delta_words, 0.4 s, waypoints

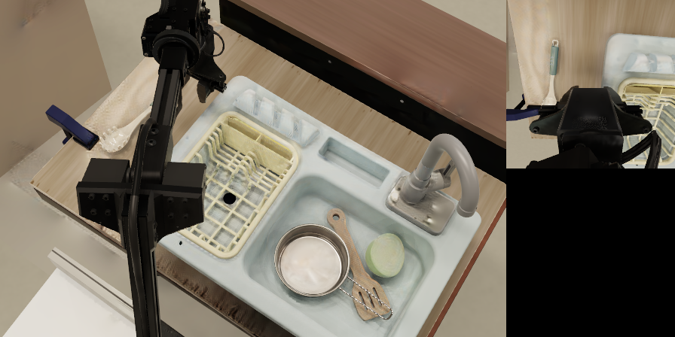R -80 741 477, -1 100 0, 86 1 -52, 31. Camera 868, 0 90 43, 100 0 0

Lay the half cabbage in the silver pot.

R right 115 up 8 near 103 tipaway 3 ccw 8 tipright 1 open 19
